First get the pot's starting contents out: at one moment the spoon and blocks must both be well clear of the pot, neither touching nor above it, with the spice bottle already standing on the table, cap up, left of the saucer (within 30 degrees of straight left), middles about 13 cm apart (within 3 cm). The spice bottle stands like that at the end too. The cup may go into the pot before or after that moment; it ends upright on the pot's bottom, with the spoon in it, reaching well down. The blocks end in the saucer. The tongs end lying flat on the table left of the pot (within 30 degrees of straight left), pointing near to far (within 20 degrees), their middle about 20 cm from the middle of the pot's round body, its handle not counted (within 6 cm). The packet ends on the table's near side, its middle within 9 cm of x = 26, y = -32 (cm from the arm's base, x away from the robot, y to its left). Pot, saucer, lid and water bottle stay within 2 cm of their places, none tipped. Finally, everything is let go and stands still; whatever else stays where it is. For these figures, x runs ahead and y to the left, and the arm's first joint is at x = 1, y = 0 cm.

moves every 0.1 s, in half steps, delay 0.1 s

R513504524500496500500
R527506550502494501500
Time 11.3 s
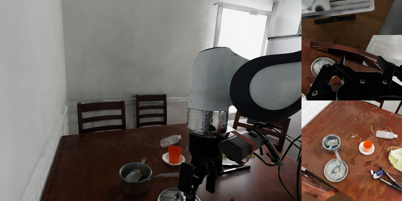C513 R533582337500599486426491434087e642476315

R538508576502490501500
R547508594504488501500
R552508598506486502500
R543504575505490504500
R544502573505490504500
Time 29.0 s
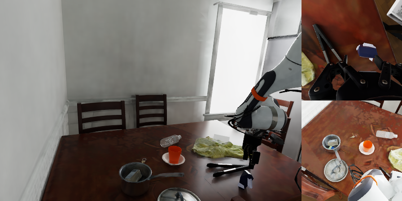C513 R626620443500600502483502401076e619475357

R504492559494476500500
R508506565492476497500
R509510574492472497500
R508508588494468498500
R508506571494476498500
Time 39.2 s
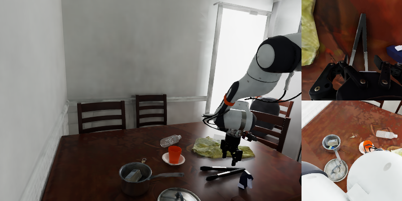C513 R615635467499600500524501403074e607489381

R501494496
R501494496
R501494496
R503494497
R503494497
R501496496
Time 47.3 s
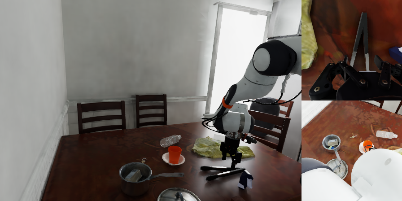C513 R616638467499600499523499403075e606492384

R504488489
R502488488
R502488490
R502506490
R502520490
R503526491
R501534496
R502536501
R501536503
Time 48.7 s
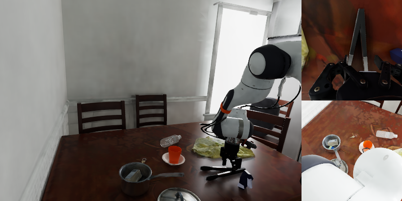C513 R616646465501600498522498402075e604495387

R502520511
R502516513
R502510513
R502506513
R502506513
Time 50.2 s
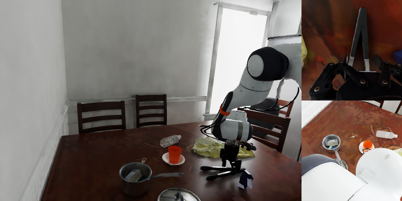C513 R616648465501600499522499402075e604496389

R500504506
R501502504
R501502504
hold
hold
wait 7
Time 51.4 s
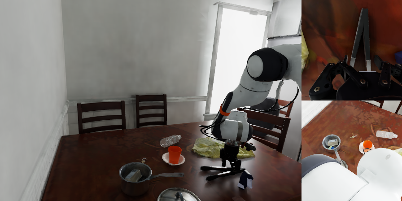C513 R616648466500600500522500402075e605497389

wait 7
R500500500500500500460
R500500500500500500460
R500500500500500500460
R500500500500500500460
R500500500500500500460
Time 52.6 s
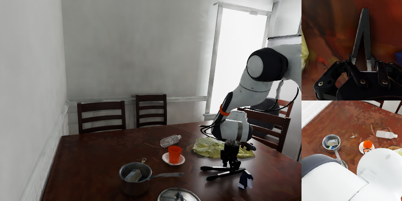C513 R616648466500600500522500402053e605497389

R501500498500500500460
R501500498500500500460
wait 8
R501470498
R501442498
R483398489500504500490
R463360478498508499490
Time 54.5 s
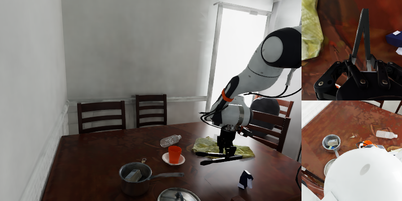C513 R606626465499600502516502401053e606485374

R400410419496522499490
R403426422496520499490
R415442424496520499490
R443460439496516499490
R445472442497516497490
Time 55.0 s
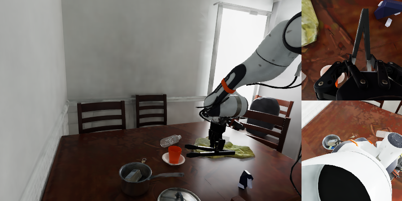C513 R587613456499600501505501400053e608478361

R438480441497516497490
R427482437497516497490
R437484445497512497490
R434484446497512497490
R434484446497514497490
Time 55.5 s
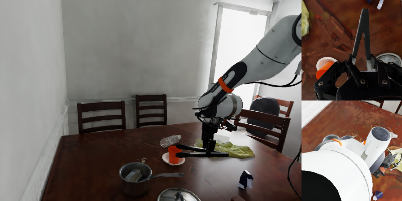C513 R574612448498600501497501400053e608477357

R427484444498516495490
R442486449498512495490
R438486448498512495490
R437486450499514496490
R430484447499516496490
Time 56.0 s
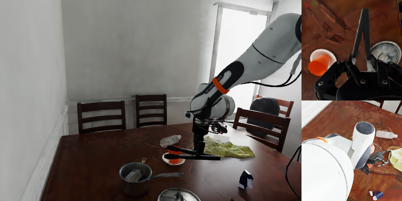C513 R560612441498600500491500400053e606477355

R442484455499514496490
R437484456499514496490
R434484459499514496490
R425484456500514494490
R437486462500512494490
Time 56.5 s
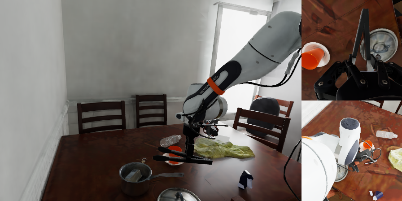C513 R547611434497600500484499401053e603477353

R435490463500512494490
R435492463498514493490
R426494463499516491490
R437496469499514491490
R433498467499514491490
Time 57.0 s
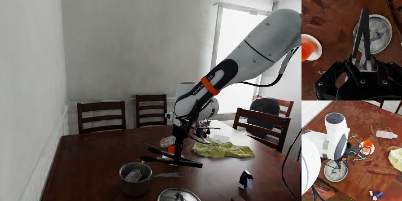C513 R533610426496600500477499403052e601477352

R431498467499514491490
R424498464501516492490
R436498470501512492490
R434498470501512492490
R432498469500514489490
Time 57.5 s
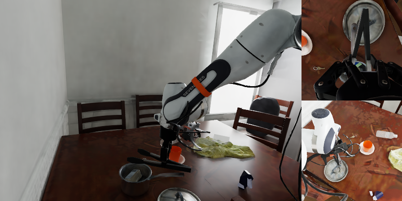C513 R520610419496600500471498404052e596479352

R423498466502516490490
R436498472502514490490
R432500469502514490490
R431500468502514490490
R422498468502516490490
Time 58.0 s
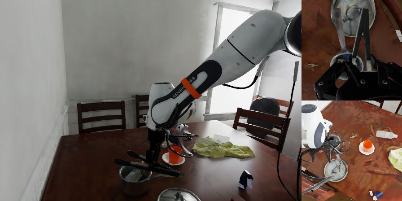C513 R506610412496600499464498407052e590481352

R435498474502512490490
R431498473503514491490
R429500472503514491490
R422498468503516491490
R436500472503512491490
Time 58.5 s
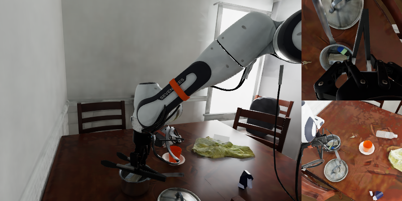C513 R492609406496600498458497409052e583484352

R432502471503514491490
R429504472503514491490
R422506469503516491490
R435504474503514491490
R435520474503514491490
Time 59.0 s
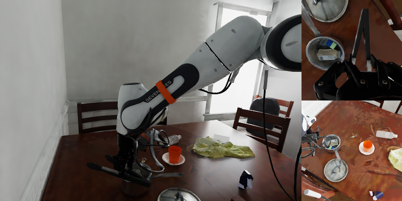C513 R479610399496600498452496412052e576489351

R434534476505514491490
R431546473505514491490
R444542480505512491490e447552506
R455556484505510491490e448554509
R464570493505508491490
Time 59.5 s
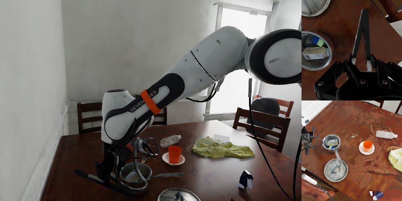C513 R467616393497600498447496415052e568496351

R469582497505508491490
R475570504506506494490
R480576508506506496490
R486576510508504496490
R490574509506504496490
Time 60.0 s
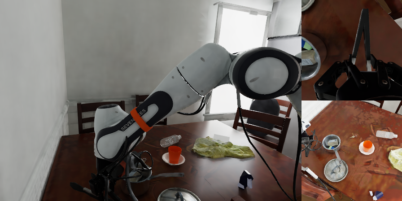C513 R464630390499600497445497417052e561504353

R491568507506504496490
R491550507506504496490
R492540505505504498490
R492532505505502498490
R494528506505502498490
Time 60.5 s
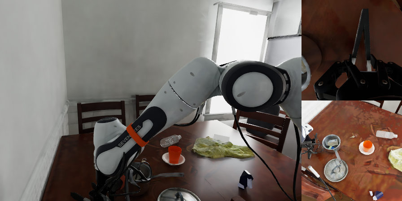C513 R463641391499600497444497417052e557511355

R494524504505502498490
R494522504505502498490
R494520504505502498490
R496520505505502498490
R496520505505502498490
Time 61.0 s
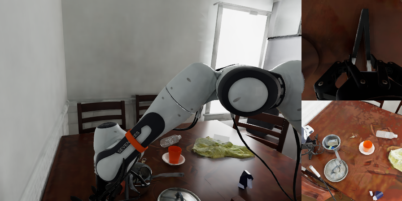C513 R463645391499600498444497417052e555513355

R496516505506502496490
R496510505506502496490
R494504504505502498490
R494500504505502498490
R497500503505502498490
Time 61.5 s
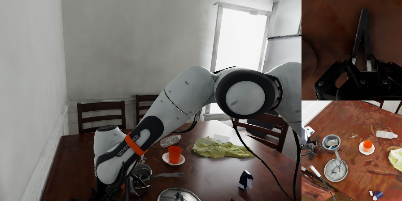C513 R463648391499600498444497417052e554515355

R497500503504502495490
R499500504504502495490
R499500504504502495490
R499500502504502495490
R499500502504502495490
R499500502504502495490
R501500503504502495519
R501500503504502495519
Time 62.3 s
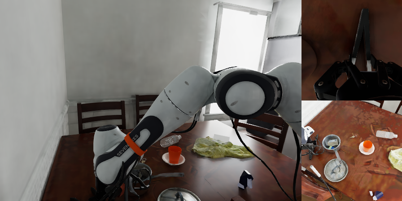C513 R462648391498600498444497417052e554515355

R502502501504502495519
R504502501504502495513
R504502501504502495500
R504502501504502495500
R504502501504502495500
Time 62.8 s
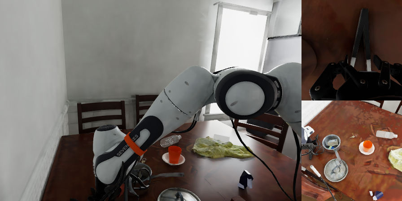C513 R462647391498600498444497417071e554515355

R504502501504502495500
R504502501504502495500
R504502501504500495500
R504502499
hold
R503474499
R503446499
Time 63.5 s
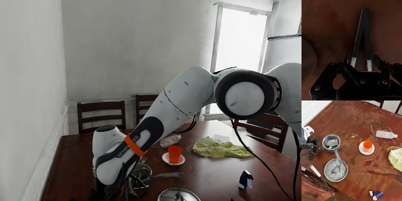C513 R462648392499600499444499417071e555514355

R509408505503510499500
R517374511506518502500
R531378520509530505500
R547396523512540507500
R562430523512546507500
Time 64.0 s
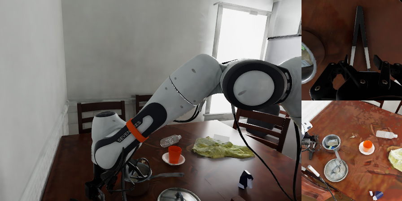C513 R460633395495600502436498423071e558509354

R562456523514548507500
R559470524516548510500
R557476525517550512500
R554474526517550512495
R553472524516550514495
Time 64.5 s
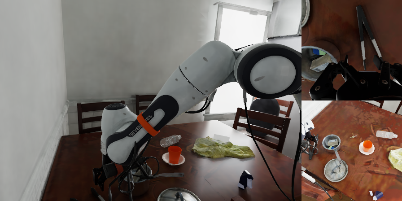C513 R466626402492599512416500446071e563501349

R552468525514550514495
R552468525514550516500
R552468525514550516500
R552468525514550516500
R551468523514550514500
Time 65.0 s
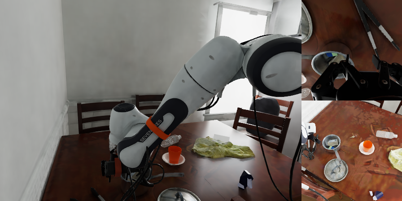C513 R472623409490596524403496475066e564497344

R549470522514550516500
R548470521514550516500
R547470523514550516500
R549472524514550516500
R546472525514550516500
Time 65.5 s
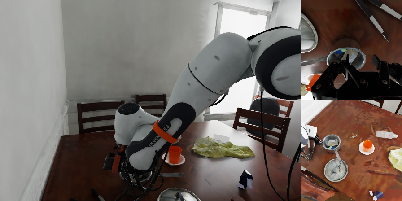C513 R478619415492593536401489507066e565496338

R545476527514550516495
R542478530514550516495
R539500538514544514495
R534516540513538511500
R530526541510530508500
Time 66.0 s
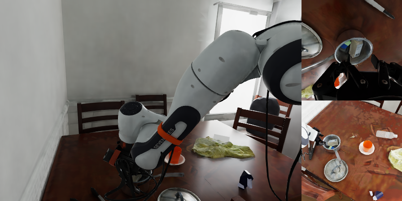C513 R484616421496589545409478535060e565496332

R521522531508520507500
R511520523504512506500
R502518518502506505500
R499516515
R498516516
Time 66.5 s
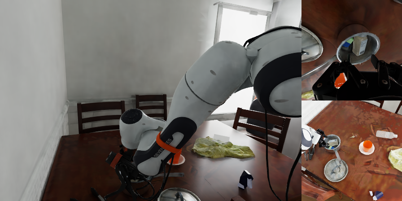C513 R488621426499587549413475543060e561500331

R496516516
R496518516
R495518513
R494516511
R493510508
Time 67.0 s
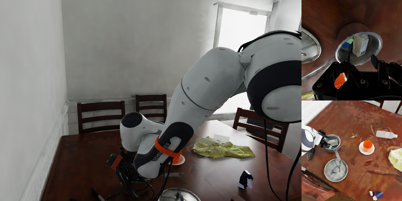C513 R488624428500587550413475543060e559502332

R494506506
R495502502
R495500502
R496500501
R496500501
R496500501
R496500501
R496500501
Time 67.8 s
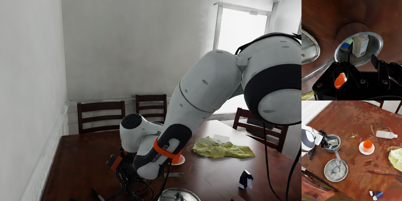C513 R488625429500587550414474543060e558503332

hold
hold
hold
hold
hold
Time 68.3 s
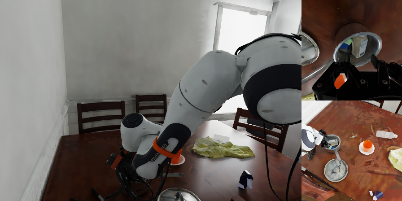C513 R487625429498587549414473544060e558503333

hold
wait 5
R500516511
R498536523500502500500
R495550532
R494558540503504499500
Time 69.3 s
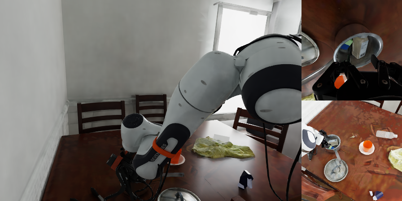C513 R487627429498588548414474544060e558504334

R493556538
R492552533
R490546528
R490540526
R493536525
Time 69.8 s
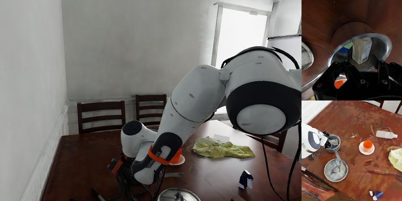C513 R487635434499587548415474546060e554510337

R494532521
R495528519
R494526517
R495526515
R495526515
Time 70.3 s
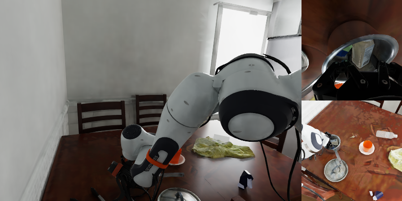C513 R487639437499587549415474546060e552514340

R497522514
R498518512
R497514508
R498512506
R496510505
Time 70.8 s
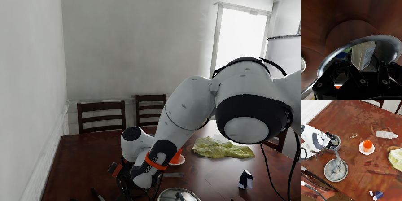C513 R487641439499587549415474546060e551516341

R498510506
R498508506
R498508506
R499508504
R499508504
R499508504
R499508504
R499508504
R499508504
R499506504
R501504504
hold
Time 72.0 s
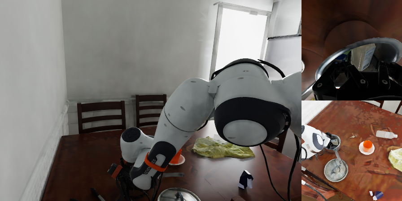C513 R486642439499587549415474545060e550517341

R502500501500500500460
R502498501500500500460
R502498501500500500460
R503498499500500500460
R503498499500500500460
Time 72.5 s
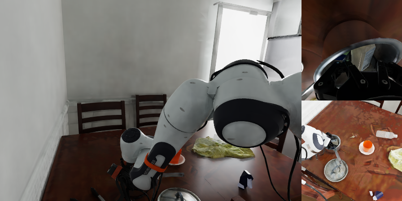C513 R486643439499587549415474545054e550518341

R503498499500500500460
hold
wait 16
R512476490
R519454482
R523408477
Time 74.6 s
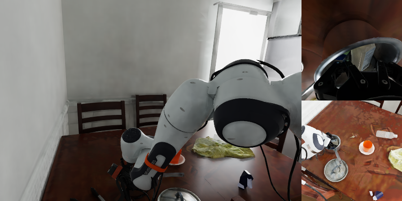C513 R487642439499587550415473545054e551516340

R520368473
R522352474490500505490
R528350476480504508490
R537388481467508514490
R540422489458510521490
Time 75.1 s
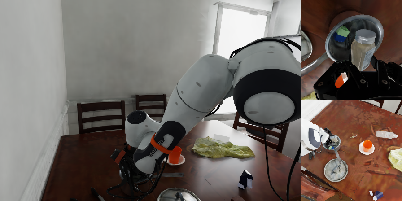C513 R490623438497588548416472546054e558504338

R538454495451512525490
R534470500450512527490
R528474499450512527490
R522474499451512529490
R520474497453512530490
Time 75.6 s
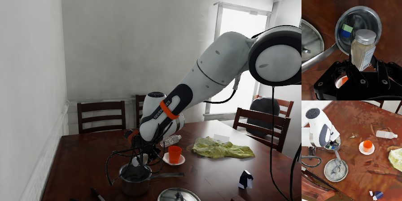C513 R498617439487596523424475561054e572492351

R518474498454514532490
R518474502456516533490
R519474505456518533490
R519474507458520534490
R518474509460522534490
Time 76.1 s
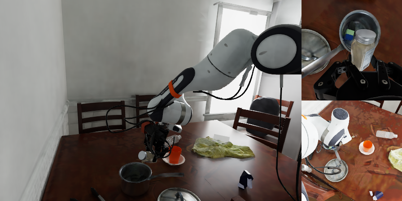C513 R505616440469595499436480574054e581489361

R517474511464524536490
R519476511466526536490
R521478512467530537490
R526478511469532538490
R528480510471534538490
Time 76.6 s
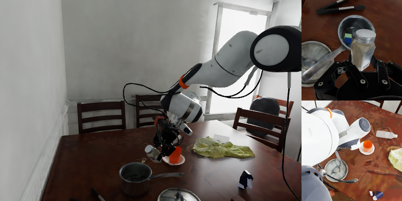C513 R511615443448585487453485587054e586489367

R528478510474536537490
R528478510478538537490
R528478512480540537490
R528478512483540536490
R529478513484542537490
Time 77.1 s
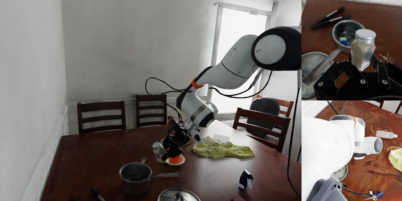C513 R518616446429570492479489597054e591488371

R529480513488544534490
R529480515488546534490
R529480515490546533490
R529478515493546531490
R530482517495546532490
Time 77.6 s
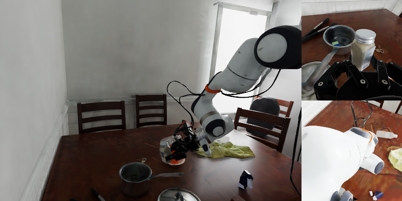C513 R525617449418556511509493599054e594487372

R529484519495548530490
R521512518496542528490
R513538517497534525490
R505546517498524518490
R492566521497514514490
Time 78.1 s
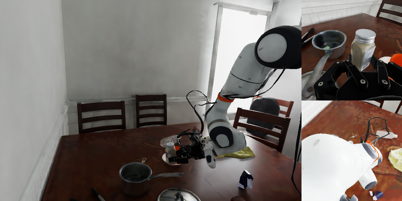C513 R530620450417544533536497593054e595488373

R482572525498508510490
R475572527499504508490
R472566530499502508490
R474550531499502508490
R476540532499502508490
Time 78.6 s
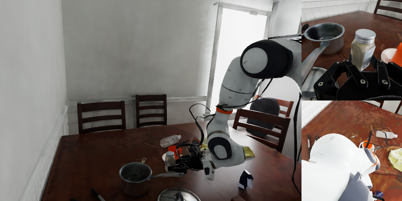C513 R530633450417543536539498592054e590495380

R478532530500502506490
R479526529498502506490
R480522527497502508490e499530532
R480520525497502508490e500530530
R482520525499502508490
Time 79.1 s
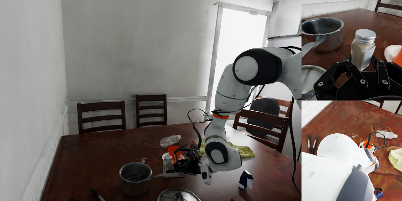C513 R528639451417543536539498592054e587500384

R484520526500502506490
R483518524499502508490
R484512522497502508490
R484506520497502508490
R486502521497502508490
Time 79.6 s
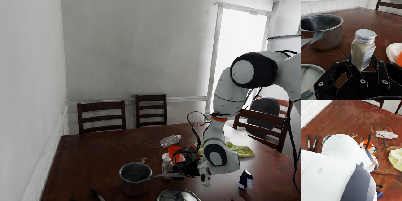C513 R527642452417543536539498592054e587503386

R486498521499502508490
R488498521499502508490
R489498519497502508490
R489498519497502508490
R487498519497502508490
R487498519497502508490
R488498517497502508490
R488500517497502508490
R488500517497502508490
R489500517497502508490
R489500517497502508490
R489498517497502508490
R489498517497502508490
R488498517497502508490
R488498517497502508490
R488498517497502508490
R488498517497502508490
R488498517497502508490
R490500516498502506490
R493502512498502506490
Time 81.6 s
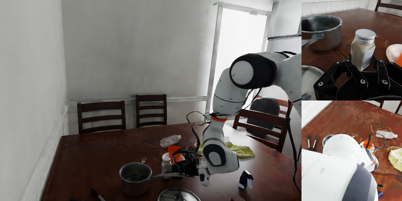C513 R526642453417542536539498592054e587503387

R497502508
R497502503
hold
hold
hold
